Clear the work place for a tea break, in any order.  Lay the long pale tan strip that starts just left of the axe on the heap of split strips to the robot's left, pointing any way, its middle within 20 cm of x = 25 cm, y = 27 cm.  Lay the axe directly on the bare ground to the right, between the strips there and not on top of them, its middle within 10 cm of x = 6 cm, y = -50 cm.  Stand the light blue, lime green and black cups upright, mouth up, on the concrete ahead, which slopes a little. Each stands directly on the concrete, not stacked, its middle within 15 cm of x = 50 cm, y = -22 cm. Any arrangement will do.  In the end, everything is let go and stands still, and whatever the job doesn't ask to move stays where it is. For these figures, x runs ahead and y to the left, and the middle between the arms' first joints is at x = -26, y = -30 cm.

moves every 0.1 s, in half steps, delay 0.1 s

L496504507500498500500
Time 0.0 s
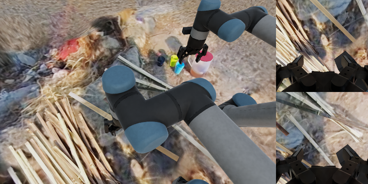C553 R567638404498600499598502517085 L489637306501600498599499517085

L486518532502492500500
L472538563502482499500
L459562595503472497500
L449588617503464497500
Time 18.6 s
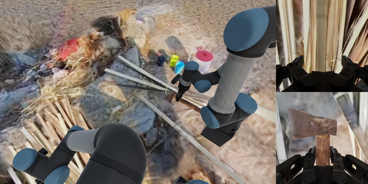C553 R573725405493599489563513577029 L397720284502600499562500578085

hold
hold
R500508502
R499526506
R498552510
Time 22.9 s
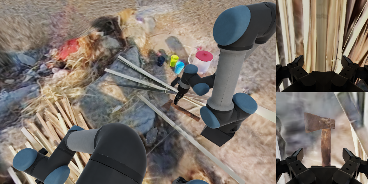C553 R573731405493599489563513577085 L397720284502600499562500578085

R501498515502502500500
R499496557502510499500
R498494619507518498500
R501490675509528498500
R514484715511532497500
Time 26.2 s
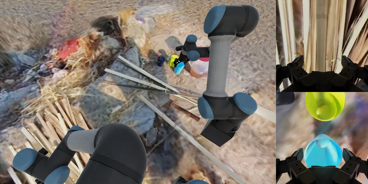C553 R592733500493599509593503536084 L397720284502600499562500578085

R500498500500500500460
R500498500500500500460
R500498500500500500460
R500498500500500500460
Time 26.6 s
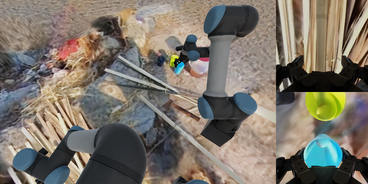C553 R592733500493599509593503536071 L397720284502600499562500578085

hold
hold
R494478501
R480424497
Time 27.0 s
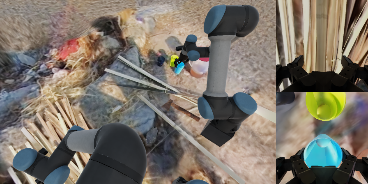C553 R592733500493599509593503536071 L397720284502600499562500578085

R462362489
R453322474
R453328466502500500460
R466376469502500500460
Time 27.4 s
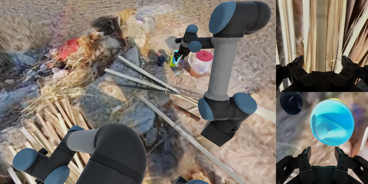C553 R586709497493599508593504536047 L397720284502600499562500578085

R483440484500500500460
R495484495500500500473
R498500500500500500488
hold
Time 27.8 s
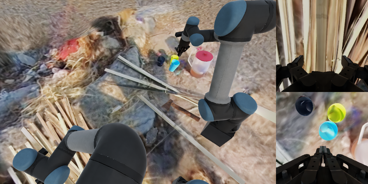C553 R583697494493599509593504536002 L397720284502600499562500578085

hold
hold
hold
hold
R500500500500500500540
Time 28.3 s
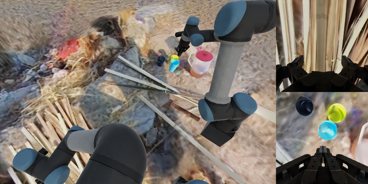C553 R583697494493599509593504536001 L397720284502600499562500578085

R500500500500500500540
R500500500500500500540
R500500500500500500540
R500500500500500500540
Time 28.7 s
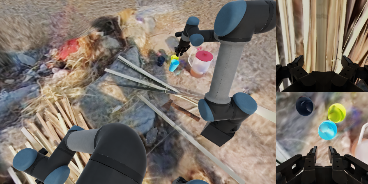C553 R583697494493599509593504536032 L397720284502600499562500578085

R500500500500500500540
R500500500500500500535
R500500500500500500523
R500500500500500500511
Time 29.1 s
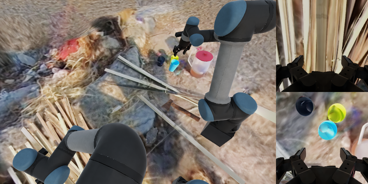C553 R583697494493599509593504536079 L397720284502600499562500578085

hold
hold
R503522515497502503500
R505570547490508514500
R511616573486516523500
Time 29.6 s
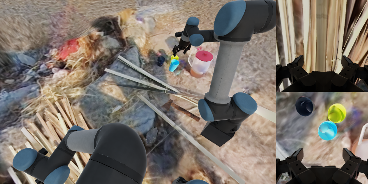C553 R583700496491599508593505535085 L397720284502600499562500578085

R513612567486516523500
R510564535493508513500
R506520510
R504502501
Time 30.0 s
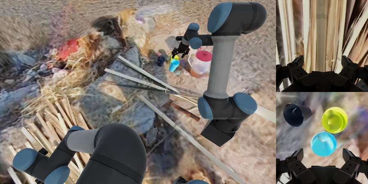C553 R584715505480598502594518528085 L397720284502600499562500578085

hold
hold
R504502501
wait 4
R493534502
R480594506
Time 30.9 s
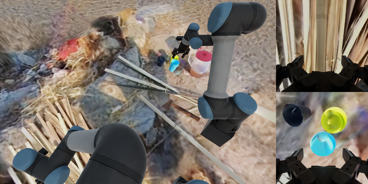C553 R584716505480598503594518528085 L397720284502600499562500578085

R476618505
R484578500
R492524498
R496500499
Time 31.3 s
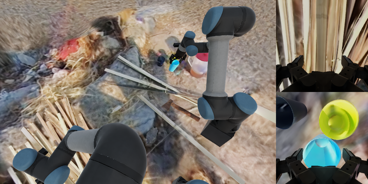C553 R582731506480598502594518528085 L397720284502600499562500578085

R496500499
hold
R498498500500500502460
R498498500500500502460
R498498500500500500460
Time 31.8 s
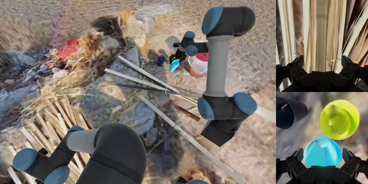C553 R581731506480598502594519528078 L397720284502600499562500578085

R500498500500500500460
R500498500500500500460
R500498500500500500460
hold
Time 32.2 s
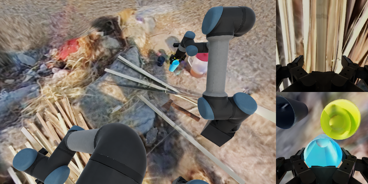C553 R581731506480598502594519528072 L397720284502600499562500578085

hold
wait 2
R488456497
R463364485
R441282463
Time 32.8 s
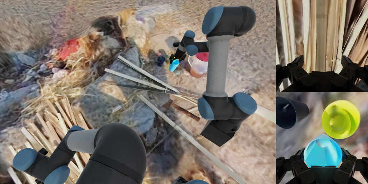C553 R580727505480598502594519528072 L397720284502600499562500578085

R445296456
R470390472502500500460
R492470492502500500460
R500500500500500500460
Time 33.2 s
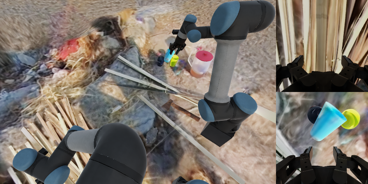C553 R572698499480598503594519528039 L397720284502600499562500578085

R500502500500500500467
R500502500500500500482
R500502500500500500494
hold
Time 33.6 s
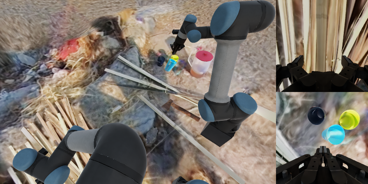C553 R572697499480598503594519528001 L397720284502600499562500578085

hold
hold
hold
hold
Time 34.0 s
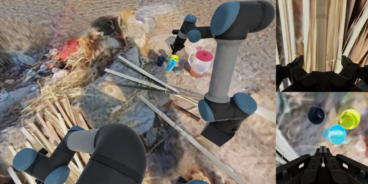C553 R572698499480598503594519528001 L397720284502600499562500578085

R500502500500500500540
R500500500500500500540
R500500500500500500540
R500500500500500500540
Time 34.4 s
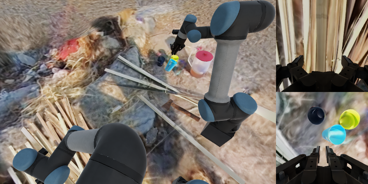C553 R572698499480598503594519528020 L397720284502600499562500578085

R500500500500500500540
R500500500500500500540
R500500500500500500535
R500500500500500500522
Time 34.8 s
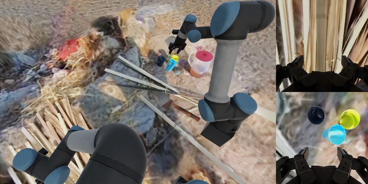C553 R572698499480598503594519528068 L397720284502600499562500578085

R500500500500500500510
hold
hold
R506512508491510504500
R521542526472532514500
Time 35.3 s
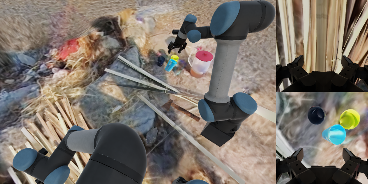C553 R572698499480598502594519527085 L397720284502600499562500578085

R541576545447560524500
R556594557433576529500
R559586555434576527500
R546560540452556519500
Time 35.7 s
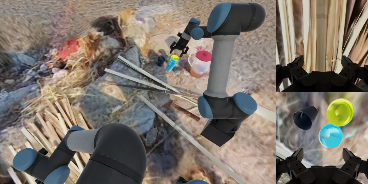C553 R579711507463591482593534484085 L397720284502600499562500578085

R524528518475528510500
R509508504493508502500
hold
hold
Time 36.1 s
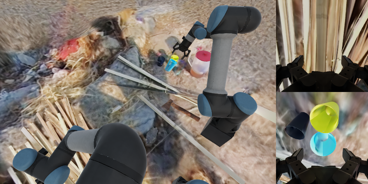C553 R583716510454585475585536462085 L397720284502600499562500578085

hold
hold
R483532494
R450594478
R436618466
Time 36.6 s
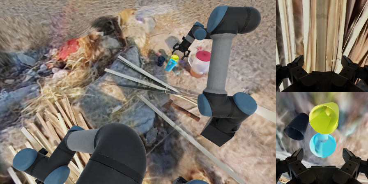C553 R582720510454585476585536462085 L397720284502600499562500578085

R457578475
R484524490
R497502497
R497502497
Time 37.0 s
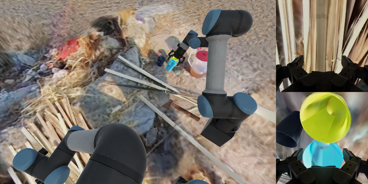C553 R575732506454585476585536462085 L397720284502600499562500578085

R497502497
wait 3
R513478507
R538432521
R549412526
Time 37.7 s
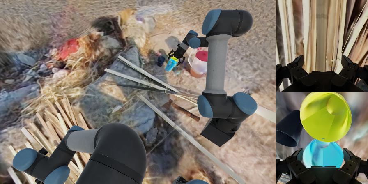C553 R576730506454585475585535462085 L397720284502600499562500578085

R534436521
R512474509
R505492505
R505492505
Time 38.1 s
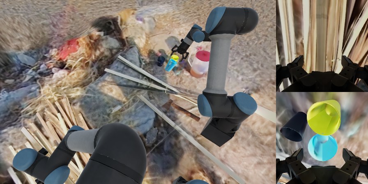C553 R581721509454585475585535462085 L397720284502600499562500578085

R503492505
R503494503
R502496500
hold
hold
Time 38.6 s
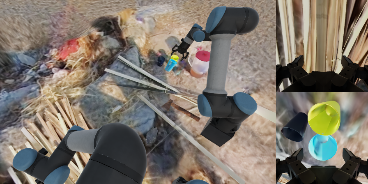C553 R581720509454585475585536462085 L397720284502600499562500578085

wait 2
R487524495
R463570481
R453588474
R466562479
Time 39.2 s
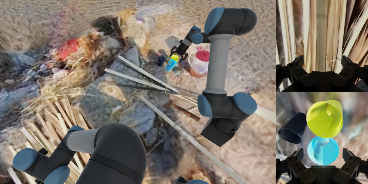C553 R578727508454585476585536462085 L397720284502600499562500578085

R486524490
R495508495
R497508495
R497508495
R497508495
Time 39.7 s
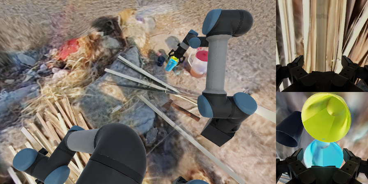C553 R575731507454585476585536462085 L397720284502600499562500578085

R497506495
R497504497
hold
hold
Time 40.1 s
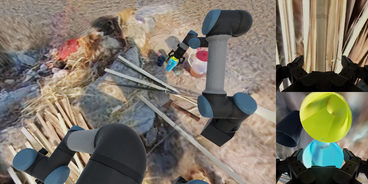C553 R575732506454585476585536462085 L397720284502600499562500578085

hold
hold
R500500500500500500460
R500498500500500500460
R500498500500500500460
